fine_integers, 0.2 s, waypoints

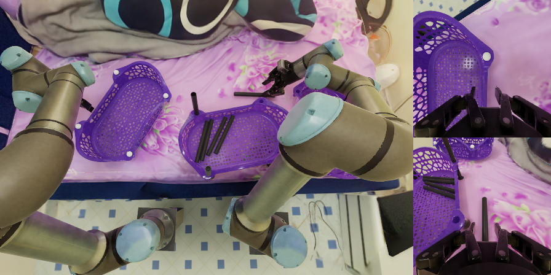R 629 -232 74, -3 56 -83, 100 -2 -5, 51. L 494 565 119, -6 -11 -99, 42 90 -13, 50. Camera 149 14 933, 26 2 -96, 3 -100 -1
62908,-23220,7407,-18982,-18358,-5274,5074,49429,56493,11863,-6708,-30275,1891,5044

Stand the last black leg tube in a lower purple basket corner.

62748,-24426,7407,-18801,-18637,-5936,5026,49415,56524,11887,-6671,-30271,1881,4991
